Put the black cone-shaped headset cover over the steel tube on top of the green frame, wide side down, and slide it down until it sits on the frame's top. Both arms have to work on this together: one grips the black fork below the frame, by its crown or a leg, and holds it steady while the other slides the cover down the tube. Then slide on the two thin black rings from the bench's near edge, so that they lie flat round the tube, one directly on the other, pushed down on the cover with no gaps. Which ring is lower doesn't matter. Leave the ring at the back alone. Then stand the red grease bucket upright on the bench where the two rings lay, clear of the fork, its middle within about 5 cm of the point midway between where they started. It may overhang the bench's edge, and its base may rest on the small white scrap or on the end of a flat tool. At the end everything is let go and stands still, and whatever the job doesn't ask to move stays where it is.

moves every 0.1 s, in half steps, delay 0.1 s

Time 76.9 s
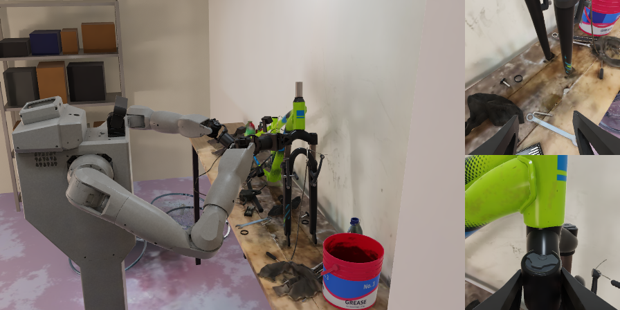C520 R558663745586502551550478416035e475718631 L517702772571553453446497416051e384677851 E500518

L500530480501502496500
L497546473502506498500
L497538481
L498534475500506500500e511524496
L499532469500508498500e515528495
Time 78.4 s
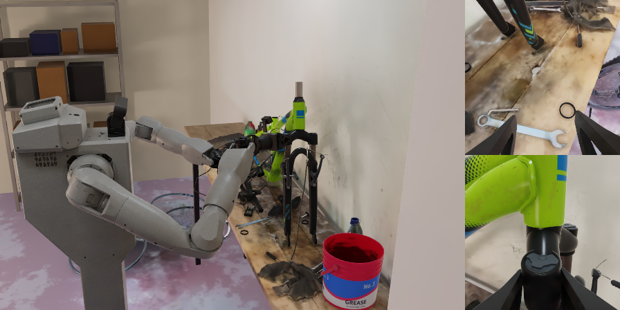C520 R558663745586502551550478416035e475718631 L514735751556556439426500433055e394690846 E500518

L504530466500512500500
L509526463500516498500
L511538459500518498500
L508524467500512498500e525526484
L508526477500506498500e517532485
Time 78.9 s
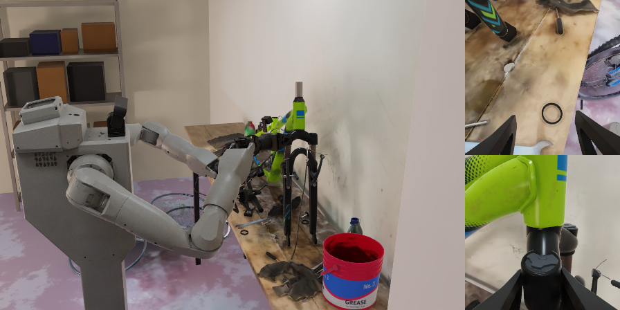C520 R558663745586502551550478416035e475718631 L512746741547557433418499443055e401695843 E500518

L511530484498504498500
L509536485498506500500
L509530485
L512510488
L515504495
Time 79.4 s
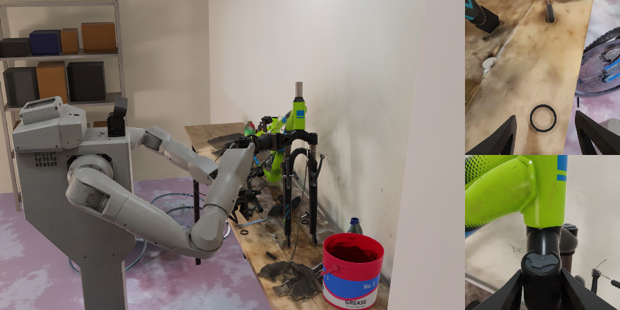C520 R558663745586502551550478416035e475718631 L512755737543558431416498446055e404700840 E500518

L514504498
L512504500
L510506500
L512504500e503516494
L514504500e503516492
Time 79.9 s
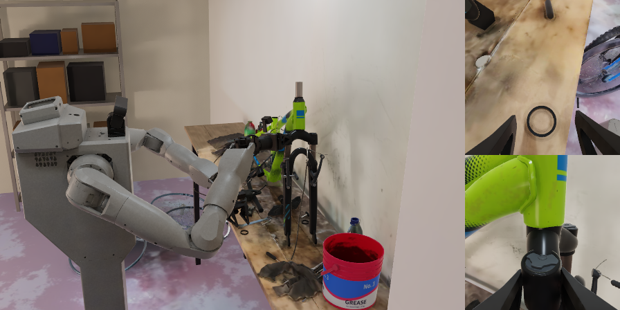C520 R558663745586502551550478416035e475718631 L513758737543557430416499446055e405702839 E500518

L511506498
L510500500
L510492502
L512488502
L513486504
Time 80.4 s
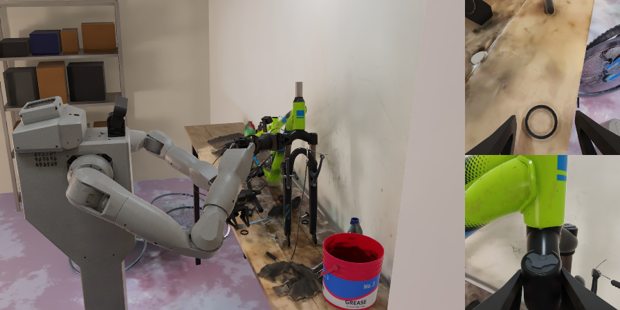C520 R558663745586502551550478416035e475718631 L512761736543557430416498446055e405704839 E500518

L511488504
L511488504
L510488502
L508492501
L504496501
L502496500
